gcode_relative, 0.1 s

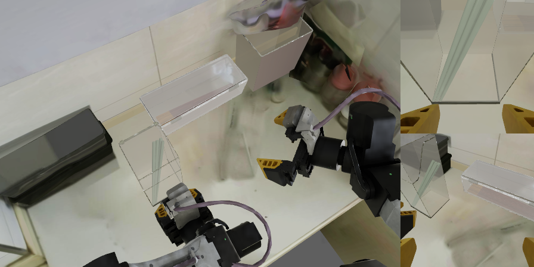R 296 -188 198, 53 74 -41, 81 -58 -1, 93. L 244 25 56, 82 33 -46, 38 -92 2, 52. Camera 56 -1 806, 42 -7 -91, -17 -99 0

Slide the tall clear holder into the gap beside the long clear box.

T1 G91 G1 X0.0 Y0.0 Z0.0 A0.0 B0.0 C0.0 S93.8
T2 G91 G1 X8.0 Y2.8 Z0.1 A0.0 B-0.6 C-0.2 S51.5
